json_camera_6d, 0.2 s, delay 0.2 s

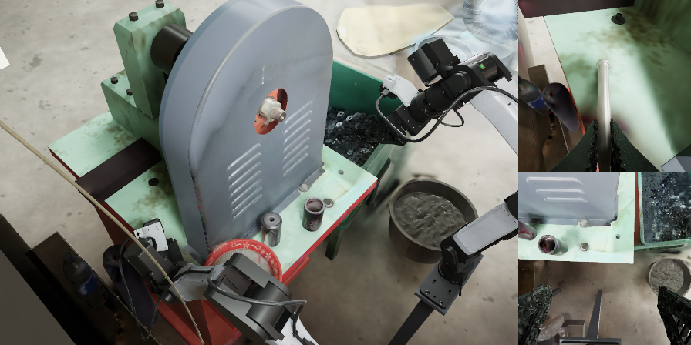R 309 -102 990, -34 32 88, 67 -57 47, 94. L -260 185 1114, -26 -29 92, 93 -33 16, 12. Camera 1006, 0 -63 -78
{"right": {"position": [0.309, -0.102, 0.990], "rotation": [-0.657, -0.754, 0.022, 0.671, -0.571, 0.473], "gripper": 0.094}, "left": {"position": [-0.260, 0.185, 1.114], "rotation": [-0.259, -0.896, -0.360, 0.930, -0.332, 0.159], "gripper": 0.012}}

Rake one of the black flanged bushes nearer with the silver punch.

{"right": {"position": [0.309, -0.102, 0.990], "rotation": [-0.657, -0.754, 0.021, 0.671, -0.571, 0.473], "gripper": 0.094}, "left": {"position": [-0.268, 0.153, 1.104], "rotation": [-0.143, -0.883, -0.446, 0.957, -0.239, 0.167], "gripper": 0.000}}
